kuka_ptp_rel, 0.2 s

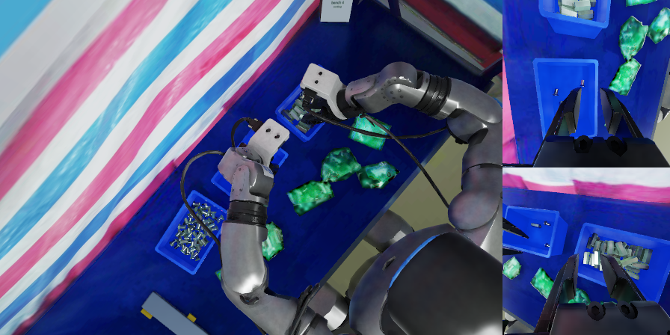R joints -44 -58 26 0 92 59 -14, 313 -151 84, 43 37 -82, 31 -92 -25, 31. L joints -92 24 -78 30 -38 54 -56, 296 -18 80, -15 -35 -92, -98 -10 20, 26. Camera 236 95 890, 10 -10 -99, -72 -70 0

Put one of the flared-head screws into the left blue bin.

R: PTP_REL {A1 -1.82, A2 0.56, A3 0.08, A4 1.33, A5 0.26, A6 0.94, A7 3.46}
R: GRIP(30.4)
L: PTP_REL {A1 0.14, A2 0.12, A3 0.24, A4 -0.47, A5 -0.20, A6 0.20, A7 0.33}
L: GRIP(25.0)
